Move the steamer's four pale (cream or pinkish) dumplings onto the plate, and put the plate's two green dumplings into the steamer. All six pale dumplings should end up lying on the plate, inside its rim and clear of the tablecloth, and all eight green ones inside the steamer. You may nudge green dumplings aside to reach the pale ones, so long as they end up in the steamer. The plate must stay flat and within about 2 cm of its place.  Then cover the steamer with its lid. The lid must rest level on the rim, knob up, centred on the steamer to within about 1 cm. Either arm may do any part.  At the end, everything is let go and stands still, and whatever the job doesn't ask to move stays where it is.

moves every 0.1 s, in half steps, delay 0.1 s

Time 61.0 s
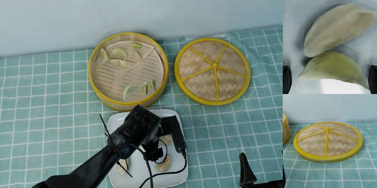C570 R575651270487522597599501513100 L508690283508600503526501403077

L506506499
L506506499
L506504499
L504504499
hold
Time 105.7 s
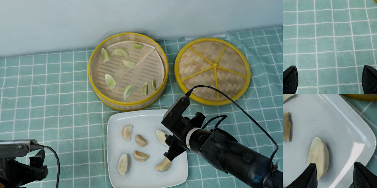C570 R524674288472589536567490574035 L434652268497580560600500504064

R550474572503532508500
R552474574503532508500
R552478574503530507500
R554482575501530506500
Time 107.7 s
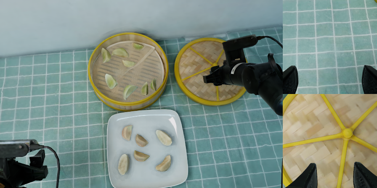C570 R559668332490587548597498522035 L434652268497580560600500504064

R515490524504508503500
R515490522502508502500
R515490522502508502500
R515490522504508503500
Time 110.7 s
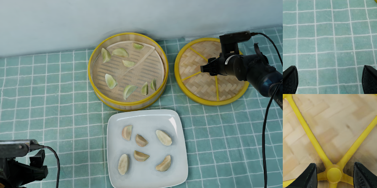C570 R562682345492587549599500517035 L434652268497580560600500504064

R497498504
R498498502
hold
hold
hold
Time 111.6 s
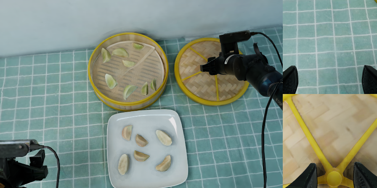C570 R562682346492586550599500516028 L434652268497580560600500504064

R498500498500500500480
R500500498500500500486
R500500498500500500486
R500500498500500500486
R500480498
R500458498
R500416498
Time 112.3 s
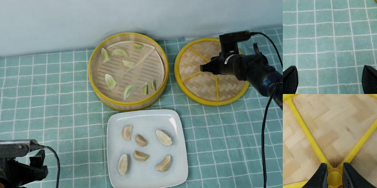C570 R562681345492587549599500516015 L434652268497580560600500504064

R498376502
R477352507506494503490
R457350506506490503490
R434390498504484503490
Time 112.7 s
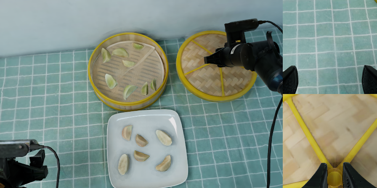C570 R561666345492587548599500517015 L434652268497580560600500504064

R418430494504480501490
R410456493504478501490
R436468497504484501490
R436476499504486501490
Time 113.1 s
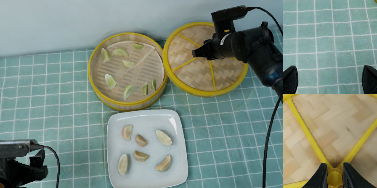C570 R548656344487587547596501526015 L434652268497580560600500504064

R429484500502484500490
R417486498502482500490
R436484499502484500490
R434484498504486501490
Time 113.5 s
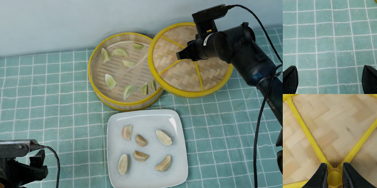C570 R536656343482587546594501535015 L434652268497580560600500504064

R429482500504484501490
R417484500504482501490
R435484501504486501490
R434484498504486501490
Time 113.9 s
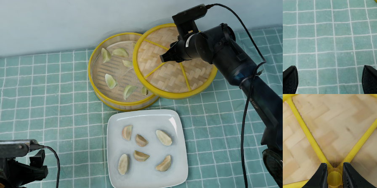C570 R524656342479587544590501543015 L434652268497580560600500504064

R428484497504486501490
R419482498504484501490
R437482499504488501490
R436482499504488501490
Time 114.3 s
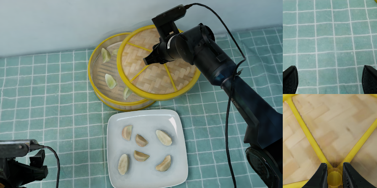C570 R512657341475587542587501550015 L434652268497580560600500504064

R430484498504486501490
R419482498504484501490
R440484497504488501490
R444488496502490500490
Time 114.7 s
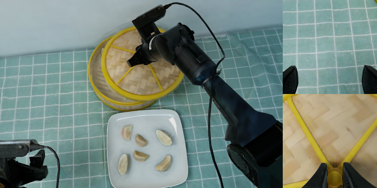C570 R500657341472587540583501556015 L434652268497580560600500504064

R448492496502490500490
R452494499504492501490
R458494498504492501490
R472488500504494503490
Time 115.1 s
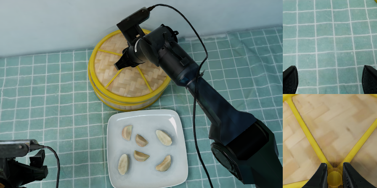C570 R492660340470587539580501560015 L434652268497580560600500504064

R486492502
R495496503
R499498506
R499500506
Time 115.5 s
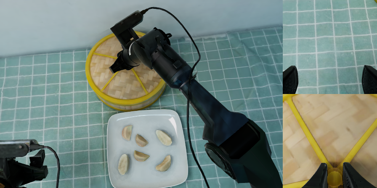C570 R489662339470588537579501562015 L434652268497580560600500504064

R497494506506500503490
R499498504
R499502504
hold
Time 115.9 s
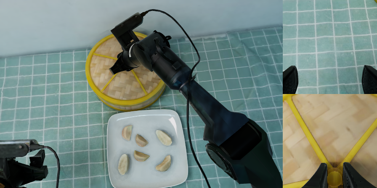C570 R489664339469587539579501562015 L434652268497580560600500504064

hold
hold
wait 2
R502498502502500500522
R502498502502500500522
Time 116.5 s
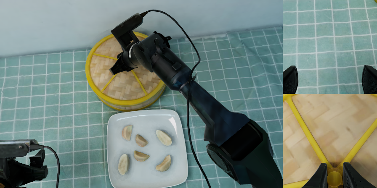C570 R489664339469587539579500562017 L434652268497580560600500504064

R502498500500500500516
R502496498
R502496498
R502496498
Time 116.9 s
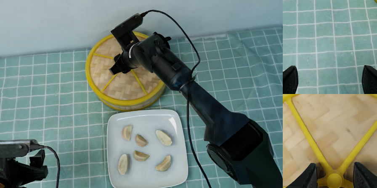C570 R489664340469586540579500562035 L434652268497580560600500504064

R502496498
R514460486502500502500
R524428471506500503500
R542412450507500505500
R552414435509500507500
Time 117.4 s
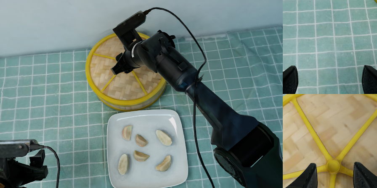C570 R491657336468586540579500562035 L434652268497580560600500504064

R559426426511500510500
R564434422511500510500
R544460450509500507500
R519484479506500503500
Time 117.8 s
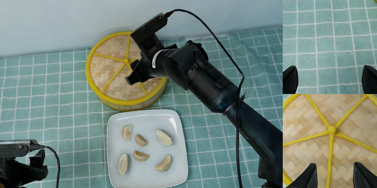C570 R501642324464582545579500562035 L434652268497580560600500504064

R503502496
R500512502
R500510502
R500510500
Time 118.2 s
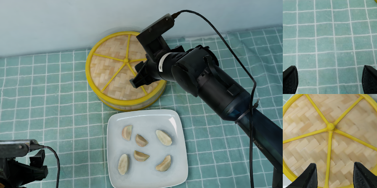C570 R503640322463581547579500562035 L434652268497580560600500504064

R498510500
R498506502
hold
hold
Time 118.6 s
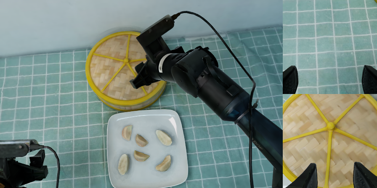C570 R503641322464581547579500562035 L434652268497580560600500504064

hold
hold
hold
hold
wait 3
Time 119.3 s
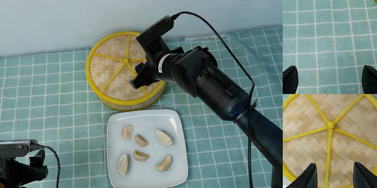C570 R503641322464581546579500562035 L434652268497580560600500504064

hold
hold
hold
hold
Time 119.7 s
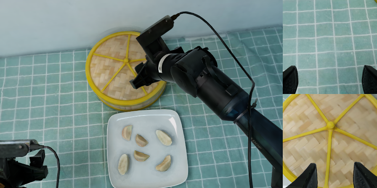C570 R503641322464581546579500562035 L434652268497580560600500504064

hold
hold
hold
hold
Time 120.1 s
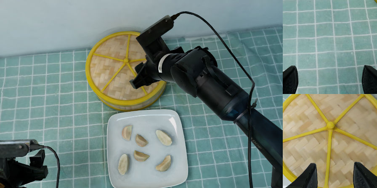C570 R503641322464581546579500562035 L434652268497580560600500504064

done
